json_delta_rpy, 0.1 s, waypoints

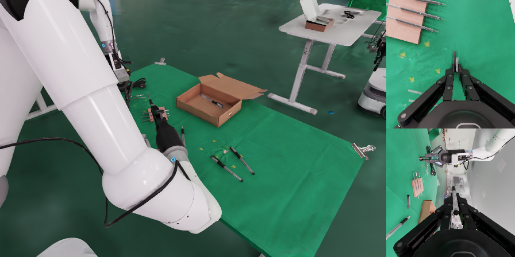R 299 -55 172, 46 89 -1, 1 0 100, 8. L 368 241 14, -11 -32 -94, -95 32 0, 10. Camera -136 -627 663, 58 52 -63, 67 -74 0

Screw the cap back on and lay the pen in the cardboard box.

{"right": {"position": {"x": -0.2, "y": 0.5, "z": 0.7}, "rotation": {"roll": -0.2, "pitch": -0.7, "yaw": -0.1}, "grip": 0.00}, "left": {"position": {"x": 0.3, "y": -0.6, "z": 2.2}, "rotation": {"roll": 0.3, "pitch": 0.1, "yaw": -0.3}, "grip": 0.00}}
